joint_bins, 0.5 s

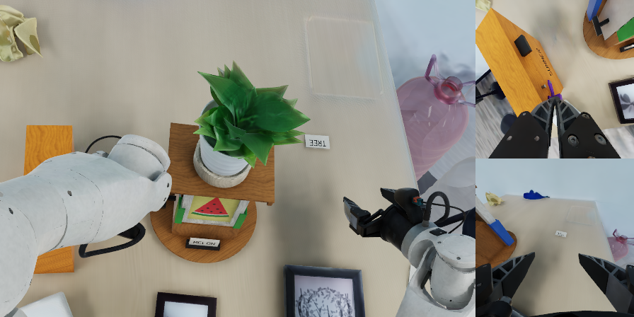R joints -89 -88 120 -118 -35 50 68, 452 -300 139, 77 23 -59, 26 -96 -3, 80. L joints 132 64 -116 -111 -150 45 33, 394 221 181, 13 22 -97, -47 -85 -26, 0. Camera 11 193 1170, 45 -21 -87, -9 -98 19

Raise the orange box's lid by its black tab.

128 128 128 128 128 128 128 255 126 142 130 95 142 71 169 61
